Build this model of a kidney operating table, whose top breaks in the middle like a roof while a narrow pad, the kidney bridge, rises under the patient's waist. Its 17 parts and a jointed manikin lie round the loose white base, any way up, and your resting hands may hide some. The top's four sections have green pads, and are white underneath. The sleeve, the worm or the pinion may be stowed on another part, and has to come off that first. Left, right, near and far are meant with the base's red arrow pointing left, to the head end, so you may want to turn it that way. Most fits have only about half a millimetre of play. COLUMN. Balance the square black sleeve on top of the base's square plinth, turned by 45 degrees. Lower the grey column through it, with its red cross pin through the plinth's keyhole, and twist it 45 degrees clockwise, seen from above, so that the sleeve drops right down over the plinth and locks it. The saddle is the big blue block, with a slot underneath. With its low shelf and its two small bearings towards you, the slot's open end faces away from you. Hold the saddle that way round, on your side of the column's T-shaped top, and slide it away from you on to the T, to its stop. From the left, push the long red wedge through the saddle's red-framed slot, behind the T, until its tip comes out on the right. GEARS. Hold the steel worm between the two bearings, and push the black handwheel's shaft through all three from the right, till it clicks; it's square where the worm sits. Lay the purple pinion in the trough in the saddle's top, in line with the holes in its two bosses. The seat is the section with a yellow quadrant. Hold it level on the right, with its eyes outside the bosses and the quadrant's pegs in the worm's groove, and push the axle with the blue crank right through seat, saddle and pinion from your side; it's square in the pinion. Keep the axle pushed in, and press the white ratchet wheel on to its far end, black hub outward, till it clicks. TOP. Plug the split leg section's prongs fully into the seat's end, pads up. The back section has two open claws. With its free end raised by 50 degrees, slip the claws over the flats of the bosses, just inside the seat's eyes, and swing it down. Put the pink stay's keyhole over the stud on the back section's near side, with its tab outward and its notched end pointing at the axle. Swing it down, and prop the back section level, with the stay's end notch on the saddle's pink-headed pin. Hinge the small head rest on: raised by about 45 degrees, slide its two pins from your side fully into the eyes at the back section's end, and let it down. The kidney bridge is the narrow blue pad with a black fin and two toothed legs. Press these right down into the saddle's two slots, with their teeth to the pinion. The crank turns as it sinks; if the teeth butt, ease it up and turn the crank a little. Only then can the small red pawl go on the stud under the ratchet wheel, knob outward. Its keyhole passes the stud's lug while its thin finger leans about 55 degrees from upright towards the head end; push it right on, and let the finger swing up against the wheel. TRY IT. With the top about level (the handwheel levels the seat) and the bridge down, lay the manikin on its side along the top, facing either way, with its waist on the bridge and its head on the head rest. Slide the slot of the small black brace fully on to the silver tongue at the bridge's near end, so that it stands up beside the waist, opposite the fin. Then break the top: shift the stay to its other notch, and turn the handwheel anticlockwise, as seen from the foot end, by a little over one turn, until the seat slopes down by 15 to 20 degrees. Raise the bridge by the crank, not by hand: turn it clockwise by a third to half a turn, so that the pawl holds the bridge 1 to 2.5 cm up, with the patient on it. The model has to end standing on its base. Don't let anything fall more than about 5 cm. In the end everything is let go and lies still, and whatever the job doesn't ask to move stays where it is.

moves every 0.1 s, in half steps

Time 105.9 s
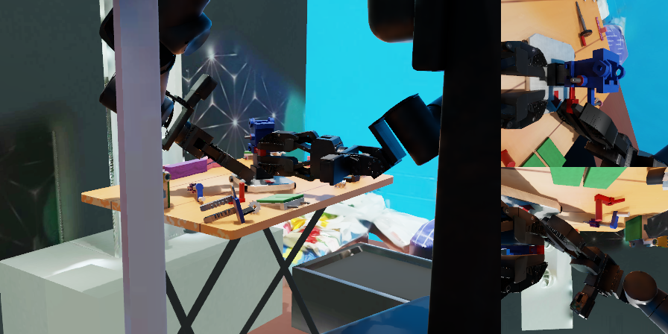C512 R504561576409500542499400499014e624512569 L500576582577557528532502405021e471496496

R494500513 L498512493
R496500512 L498512493
R494500513 L498512493
R494500513 L498512493
R497500507 L498512493
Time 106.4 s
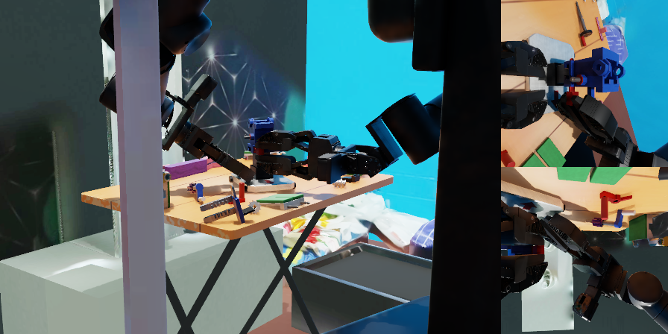C512 R503561578409500542499400499014e624512571 L500576582577557528533502405021e471496496

R498500506 L498512493
R499500504 L498512493
R499500504 L498512493
R499500504 L498512493
R499500504 L498512493
R499500504 L498512493
R499500504 L498512493
R499500504501500498514 L496500492
R499500504501500498514 L496488492
R525500492501500498512 L482476488
R550500476500498500506 L469464491
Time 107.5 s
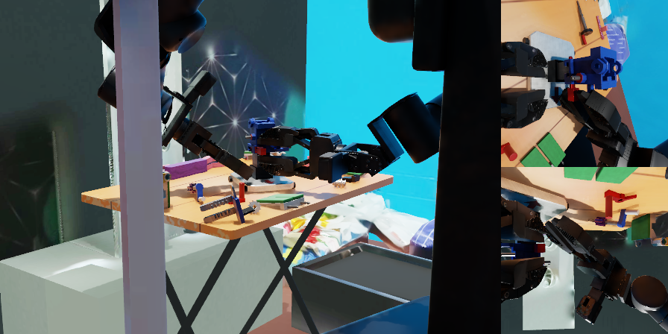C512 R505560579409500542499400498025e626511572 L499574580577558526532500405020e469495493

R559504471502492491521 L475474496
R554502477505486484519 L489486504
R550496486508482478515 L499494504
R549496490510478475507 L497496503
R545492492511476473500 L497496503
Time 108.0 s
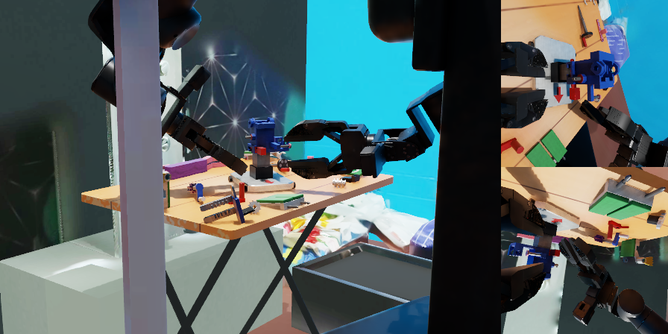C512 R519561576406515530481402489044e638503583 L496572580577558527533500406020e468494492

R543494494511476473500 L497496503
R535492495510478475500 L499494504
R532492498511478473500 L500494503
R530490501511476473500 L500496503
R529490505511476473500 L497498503
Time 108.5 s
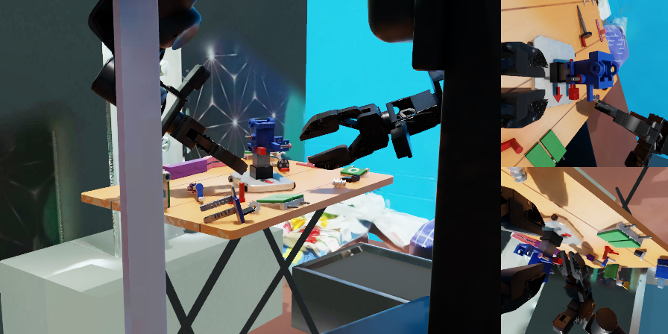C512 R528560577408536513461412473044e646489597 L496572580577558527533500405020e468494492

R525490504511476473500 L496498502
R522488505510478475500 L499496502
R518490507510478475500 L500496503
R516490505511476473500 L499496502
R515490507513476474500 L497496503
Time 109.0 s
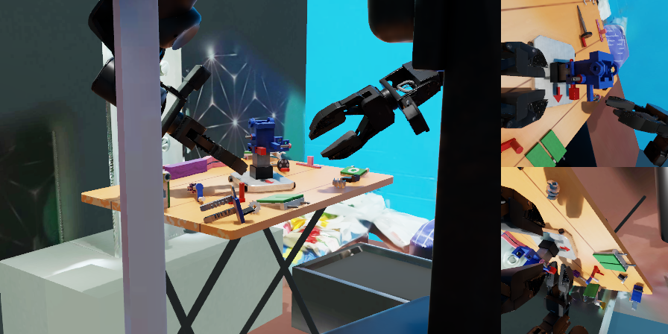C512 R534559579419558500448427456044e650474607 L497571580577558527533500405020e468494492

R512488510513478474500 L497496503
R511490512513478474500 L497498503
R510488510512476476500 L497498503
R510490510513478474500 L499496502
R508490512513478474500 L499496502
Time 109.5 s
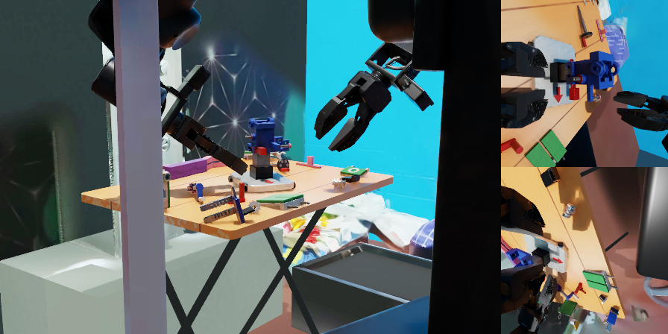C512 R538558581437577492443447438044e648466612 L497571580577558527533500405020e468494492

R507492508512476476500 L497496503
R505494509513476474500 L496498502
R505500509513478474500 L496498502
R504502511514478476500 L497496503
R507506511513478474500 L499496502
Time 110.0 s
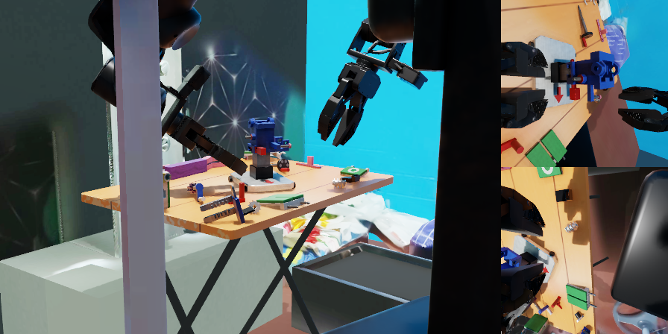C512 R541558582457590490446466423044e640465618 L496572580577558527533500406020e468494492

R505506509513478474500 L499496502
R507512513514478473500 L497496503
R510518510513478472500 L497496503
R511524509512480476500e437518508 L497496503
R511526506509482479500e448518504 L496498502
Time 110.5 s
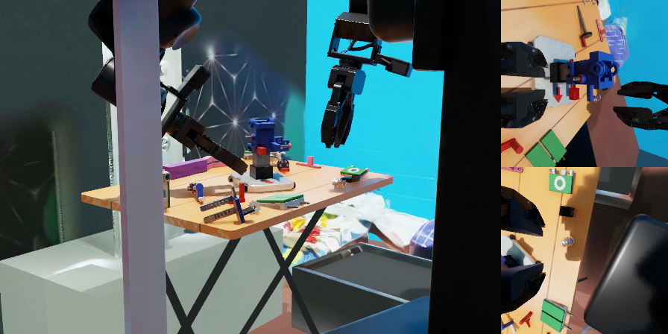C512 R543561584482598495458488410044e623467623 L496572580577558527533500405020e468494492

R510522503507486482500 L497498500
R505514504505494491500 L499496502
R507512503503494493500 L500496503
R510514500504492488500 L497498503
R510516500506492487500 L496498502
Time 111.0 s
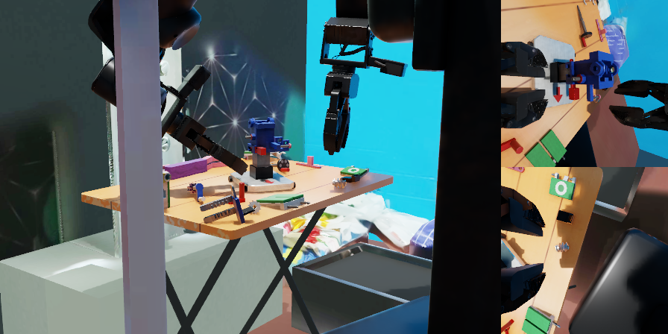C512 R544564585492600499465496406044e615469623 L496572580577558527533500405020e468494492

R509516502504492488500 L496498502
R512516502504490488500 L499496502
R506512502503494493500 L499496502
R506508499 L499496502
R506504499 L496498502
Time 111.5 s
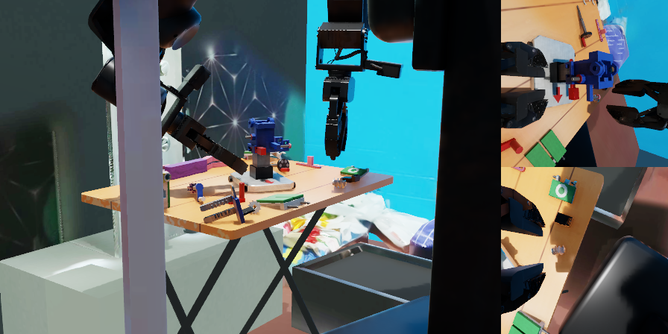C512 R545566585498600501469500405044e609469623 L496571580577558527533500405020e468494492

R506504499 L496498502
R504504498
R504504498 L499496502
R504504498 L499496502
R504504498
R504504498
R504502498
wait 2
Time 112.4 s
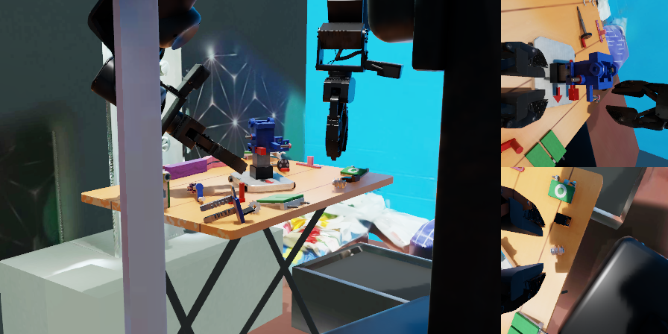C512 R545567585498600501469500405044e609470623 L496571580577558527533501406020e468494492

R505520497498502499490
R509538495500502497490
R508530496500500497491
R507526495
R503528500498502499500
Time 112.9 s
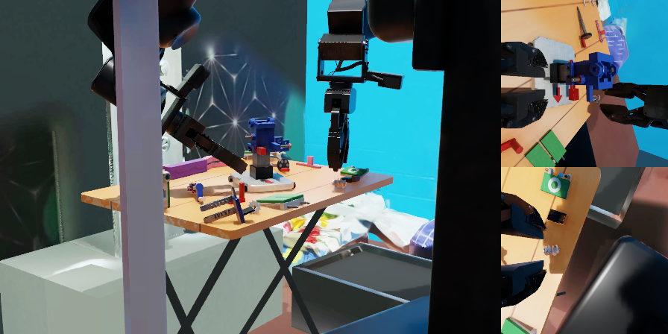C512 R547573585500600501469500405035e609472622 L496571580577558527533501406020e467494492

R508526496
R503522500
R501520498
R501518498
R501512498
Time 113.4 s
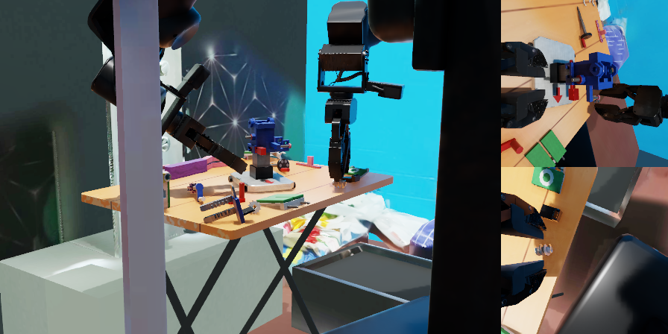C512 R547578584500600500468500405035e608474621 L496571580577558527533501406020e467494492

R501510498
R500512500
R500514500
R500514500
R501508498500500500465
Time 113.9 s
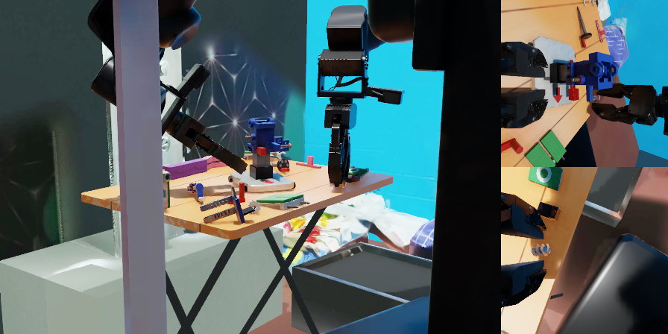C512 R547580585500600500468500405031e608475620 L496571580577558527533501406020e467494492

R501504498500500500465
R500502500500500500473
R500500500500500500480
R500500500500500500480
R500500500500500500480
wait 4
R500476500 L487490510496498512510
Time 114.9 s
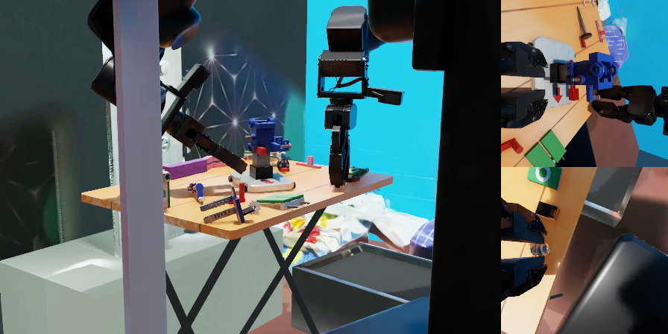C512 R548580584501600500468500405020e608475620 L496571580576560527533500406021e467493491

R500450500 L472478519488494524510
R486444504497506507490 L466468526489492530508
R478454508491514511490 L467468525489494532500
R474466510487522513490 L468470523488494531500
R467470512487526516490 L469468526488494531500
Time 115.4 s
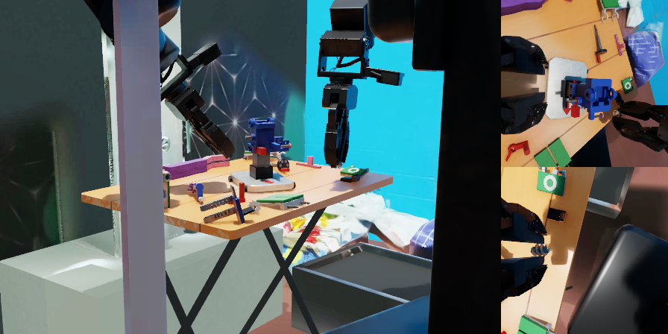C512 R544570586494600494457492410021e614471622 L487564586556580523540498409029e461486490

R469474513485528516490 L467470525488494531500
R471476510483530517490 L469468526488494531500
R470476512485530516490 L470468527488494531500
R470474509485528516490 L473468527488494531500
R468474511483528517490 L485480519495498519500
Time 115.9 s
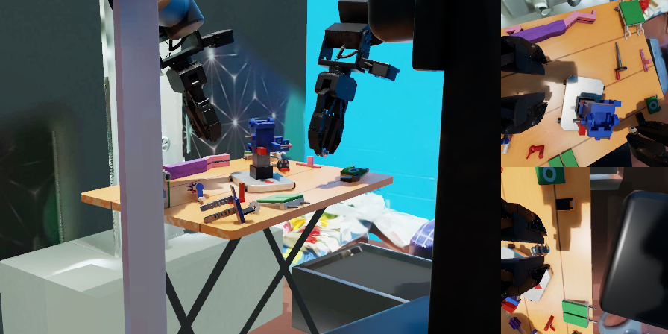C512 R537564589477596483438472426021e624469622 L479557591532593516547499412029e458481498

R472474513485528516490 L498492509501502506500
R472476513485528516490
R468474511483528517490
R470476512485530516490
R470476512485528516490
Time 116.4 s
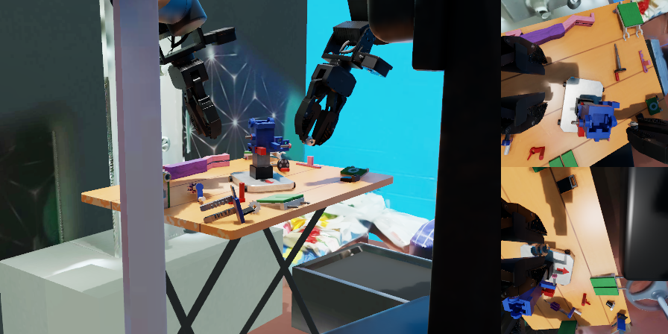C512 R530558592460589479428456447021e632468620 L479556592531594516546500411029e458480499

R474476510486526514490
R480480509488522511490
R482484506490516510490
R489490504495510506490
R491490505495508506490
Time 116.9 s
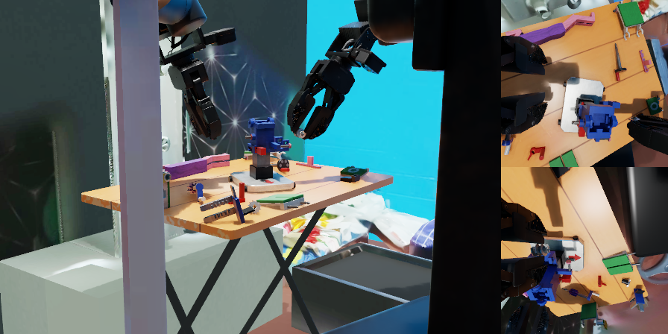C512 R525554594449583479425445465021e636468618 L479557592531594516546500411029e458480499

R489490501495508506490
R488490506495510506490
R489488504495510506490
R489490504495510506490
R489490504495508506490
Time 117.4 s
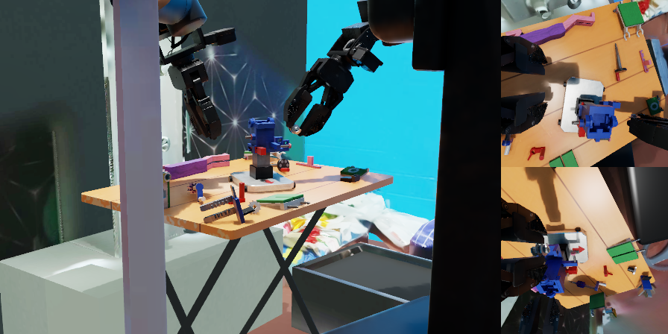C512 R523552594443579479425439474021e638468617 L479557592531594516546500411029e458480499

R494494501497504503490
R497496503
hold
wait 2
R494502501499498502490
R492508501500496503490
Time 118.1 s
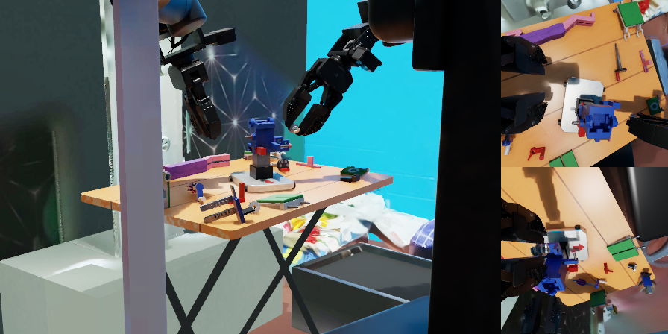C512 R522552595442578479426438475021e638468617 L479557592531594516546500411029e458480499

R489510504500496503490
R490510502502494501490
R492510501
R492510501502494501490
R494508501
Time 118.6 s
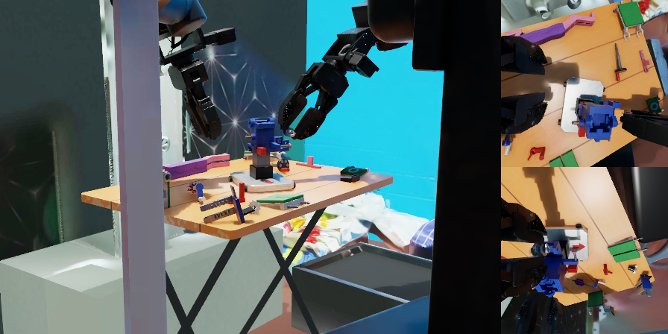C512 R520554595442578477428437471021e635470618 L479557592531594516546500411029e458480499

R496504502
hold
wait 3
R500504500
R498506499499498502490
R496508499
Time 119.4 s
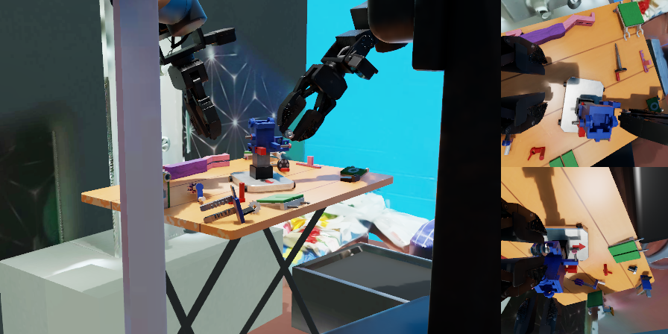C512 R519555595441577476428437471021e634470618 L479557592531594516546500411029e458480499

R494512498
R494510498
R495510496
R495512496
R497514495
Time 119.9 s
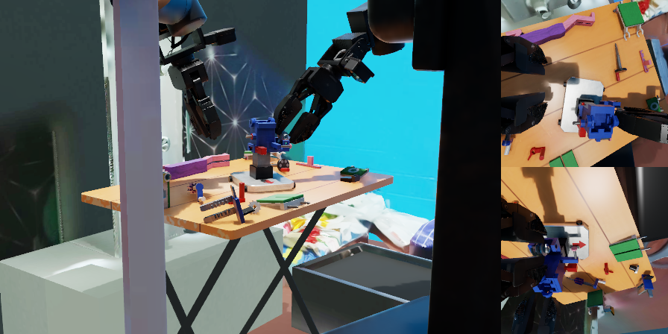C512 R516556594441577476429436470021e632471618 L479557592531594516546500411029e458480499

R500500500500500500490
R500500500
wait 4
R506504502
R510504503499500502490
R515506504
R513506503
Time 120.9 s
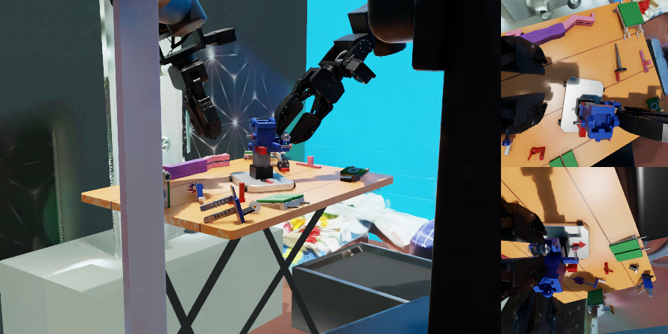C512 R517556595440576475430435471021e633471618 L479557592531594516546500411029e458480499

R510508500498500499490
R504510498
R501514496
R500500500
R500500500500500500490
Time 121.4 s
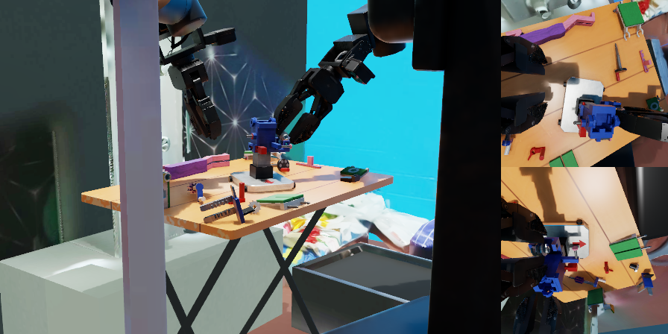C512 R517556595439575475430434471021e632471618 L479557592531594516546500411029e458480499

hold
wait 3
R507502501
R512504502497500500490
R514506501
R511506499
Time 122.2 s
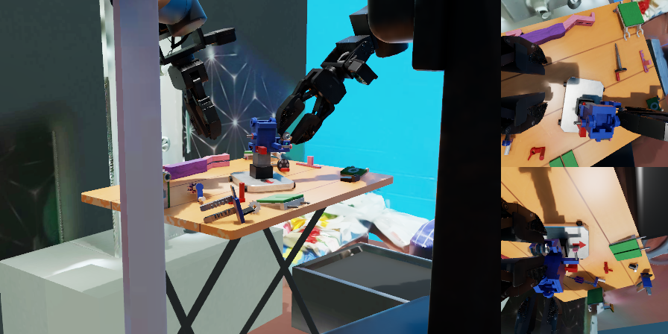C512 R518556595439574474431433472021e633471618 L479557592531594516546500411029e458480499

R508506499
R504510498
R501514496
R500500500
R500500500500500500490
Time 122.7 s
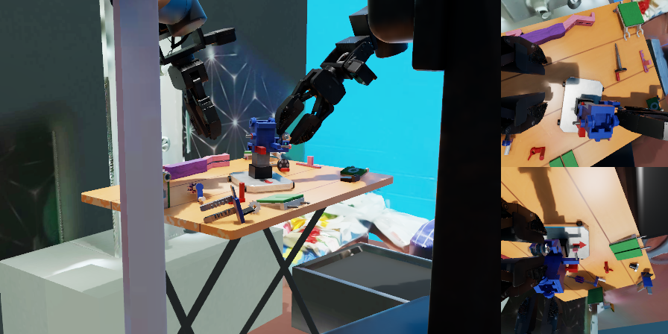C512 R517556595438574474431433472021e633471618 L479557592531594516546500411029e458480499

R502500501
hold
hold
hold
R506500499
R511498499497498497490
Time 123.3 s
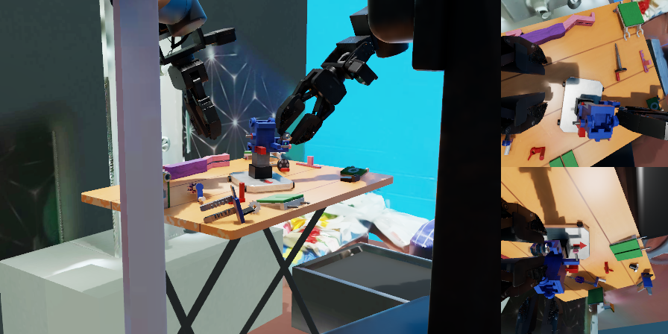C512 R518557595439574473431433472021e634471618 L479557592531594516546500411029e458480499

R511498496
hold
R498498499
R493500497
R491504495
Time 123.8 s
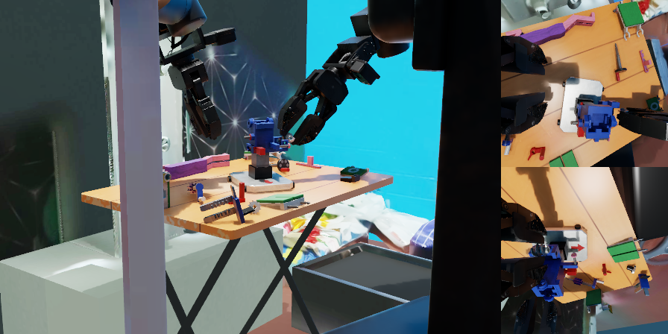C512 R519557595439575472431434472021e634471618 L479557592531594516546500411029e458480499

R489506494
R489508494
R491506495
R491506495
R491506495
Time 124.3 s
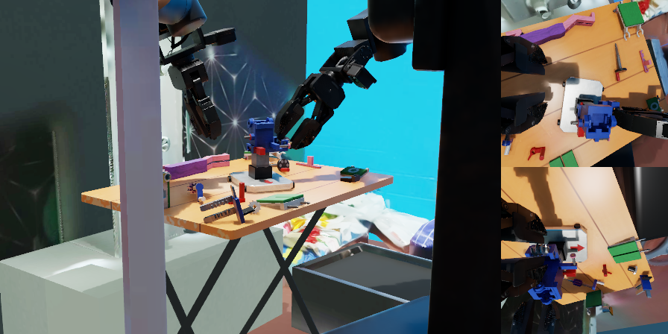C512 R517559594440575473430434472021e632472618 L479557592531594516546500411029e458480499

R489504494
R493502497
R497500497
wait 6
R498498499500500500514
R498498499500500500507
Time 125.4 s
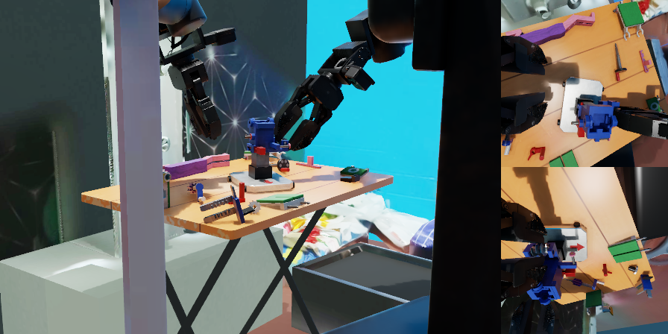C512 R517560594439575473431434472023e631473618 L479557592531594516546500411029e458480499

R498498499500500500505
hold
R498498496
hold
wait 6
R500500500500500500473
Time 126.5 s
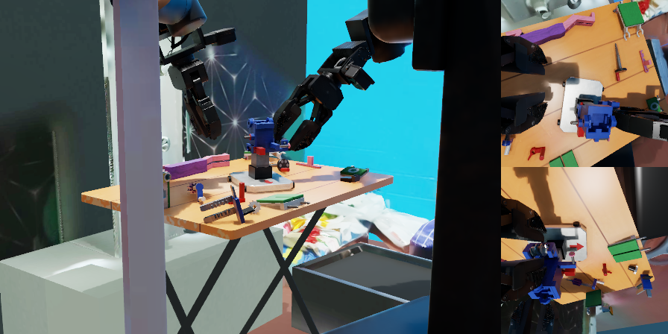C512 R516560594439575473431434472024e631473618 L479557592531594516546500411029e458480499

R500500500500500500473
R500500500500500500480
R500500500500500500480
R500500500500500500480
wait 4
R498498499
R497498500
R496498499
R494498498
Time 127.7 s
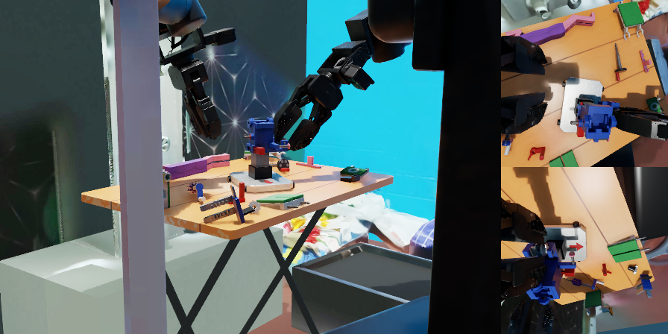C512 R516560593440575473430434472021e631473618 L479557592531594516546500411029e458480499

R496498499
R497498500
R497498500
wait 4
R499496502502502504490
R502496501505504507490
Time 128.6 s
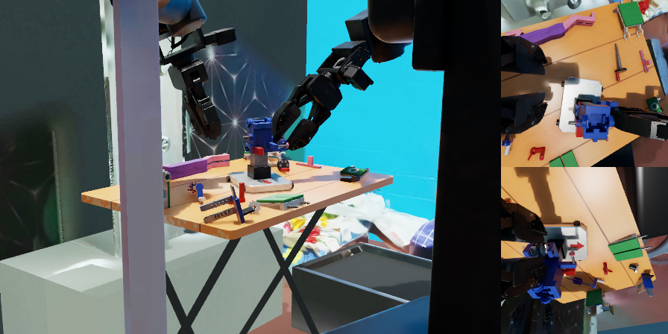C512 R516559593439574473431433472021e631473618 L479557592531594516546500411029e458480499

R504496498504504508490
R504496498504504508490
R504498498
R504500498
hold
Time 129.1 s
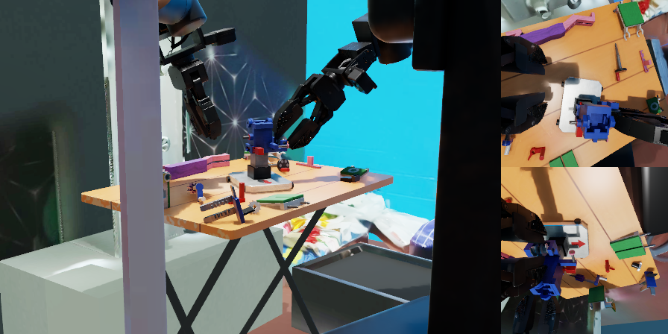C512 R516558593434572477434431472020e634473617 L479557592531594516546500411029e458480499

hold
hold
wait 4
R498500499498498499490
R497502497497498497490
R493502499
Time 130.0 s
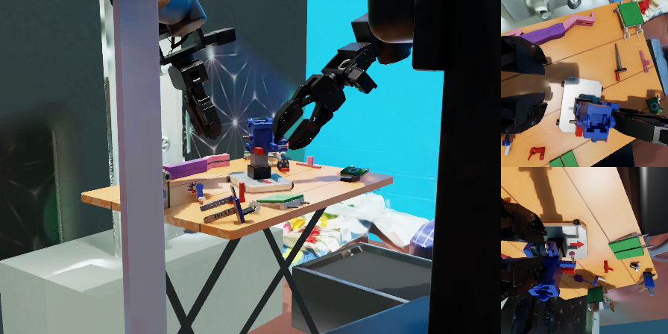C512 R516559593435572476433431472020e633473617 L479557592531594516546500411029e458480499

R494502501498498499490
R496502502
R500500500
R500500500
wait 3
R500500500501500496490
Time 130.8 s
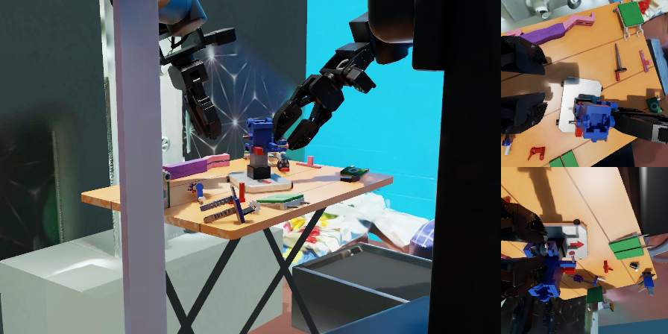C512 R516559593436573475433431472020e632473617 L479557592531594516546500411029e458480499

R500502500502500494490
R497498500503500493490
R498498499503500493490
R498498499
R498502499
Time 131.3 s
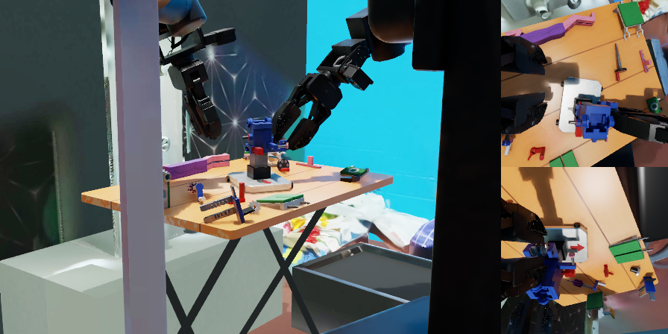C512 R516559593440576476430435471020e631473618 L479557592531594516546500411029e458480499

R498502499501500498514
R500502500501500498506
R500500500500500500505
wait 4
R502498501
R504498501
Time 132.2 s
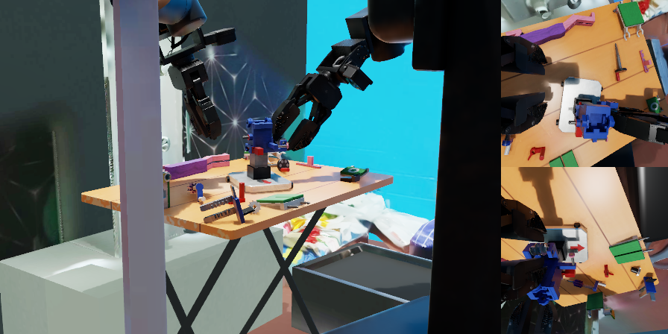C512 R516560593440577477429436471026e631473618 L479557592531594516546500411029e458480499

R504496501
R501496498
R498496499
hold
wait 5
R500500500500500500474
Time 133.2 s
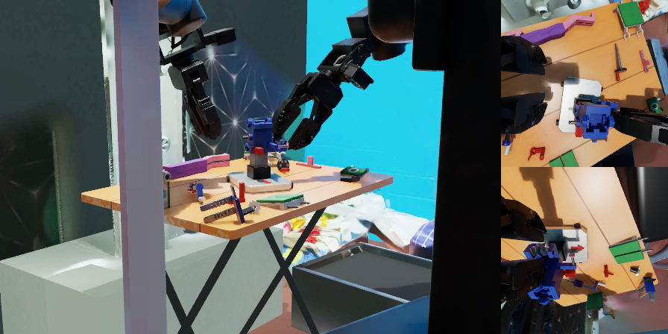C512 R516559593440577477429436471023e631473618 L479557592531594516546500411029e458480499

R500500500500500500474
R500500500500500500480
R500500500500500500480
R500500500500500500480
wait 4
R500498500
R497496500
R497496500
R494496501
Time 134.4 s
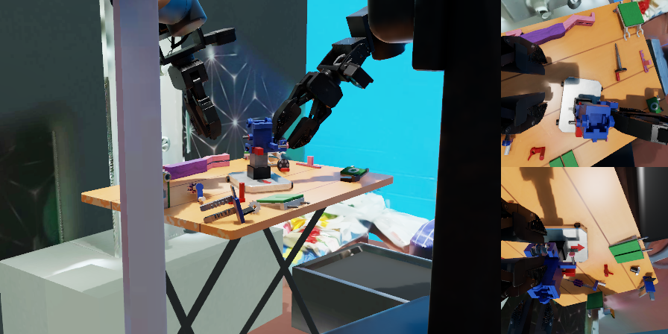C512 R516559593440577476429436471020e631473618 L479557592531594516546500411029e458480499

R494498498
R494500498
hold
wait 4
R502504501
hold
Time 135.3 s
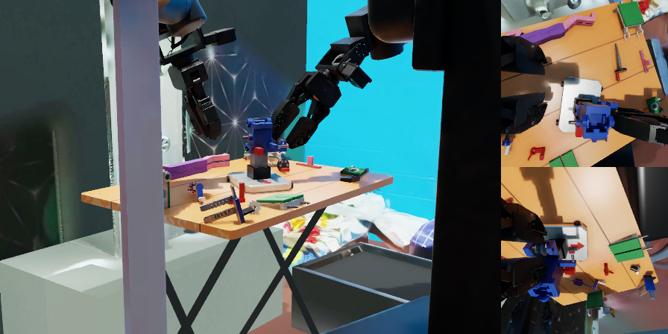C512 R515559593440577477429436471020e631473618 L479557592531594516546500411029e458480499

hold
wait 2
R500500500500500500514
R500500500500500500507
R500500500500500500505
hold
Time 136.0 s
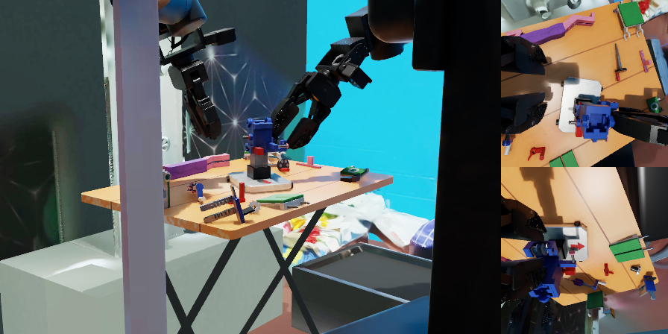C512 R515559593440577477429436471026e631473618 L479557592531594516546500411029e458480499

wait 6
R515482507
R530462511
R526464518498508496519
R514474521495516491519
R506490525494522485515
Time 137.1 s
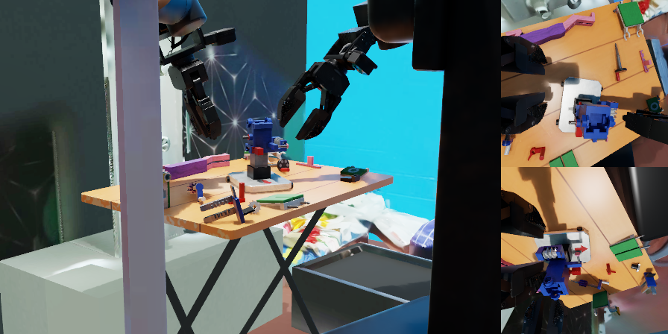C512 R521554597443580479423439478040e636469618 L479557592531594516546500411029e458480499

R497498529494526482507
R494502526494528482500
R496502525493530484500
R497504523491530482500
R497504523492528481500
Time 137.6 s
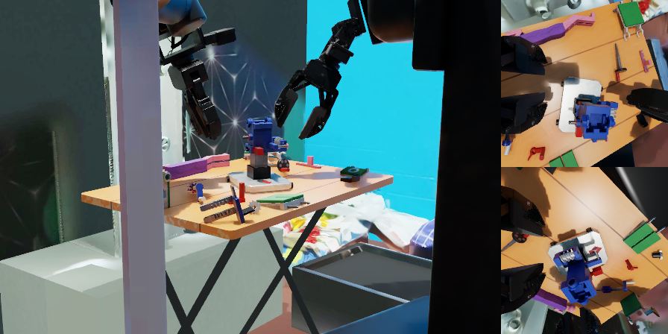C512 R521556604453588488412453504044e632471618 L479557592531594516546500411029e458480499

R494504526492528481500
R496504527491528482500
R496502530492530481500
R496504530492530481500
R493502528493530484500
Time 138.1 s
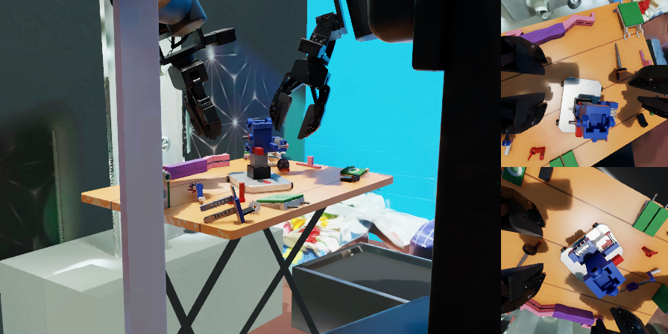C512 R521558610467594491409471531044e624475619 L479557592531594516546500411029e458480499

R495504532494530482500
R496504530492530481500
R496504530492530481500
R495504532492530481500
R495504529492530481500
